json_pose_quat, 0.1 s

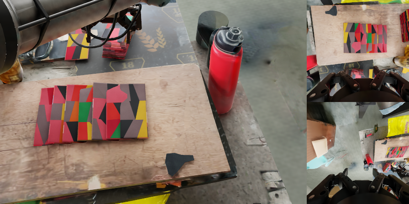R 375 -368 415, 49 0 -87, 1 100 1, 87. L 676 107 110, 0 9 -100, -6 99 9, 87. Camera 1 5 716, 63 -1 -78, -1 -100 0
{"right": {"position": [0.375, -0.368, 0.415], "rotation": [0.251, 0.007, 0.968, 0.003], "gripper": 0.087}, "left": {"position": [0.676, 0.107, 0.110], "rotation": [0.003, -0.031, 0.999, 0.044], "gripper": 0.087}}

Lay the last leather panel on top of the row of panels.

{"left": {"position": [0.766, 0.167, 0.110], "rotation": [0.007, -0.027, 0.999, 0.028]}}
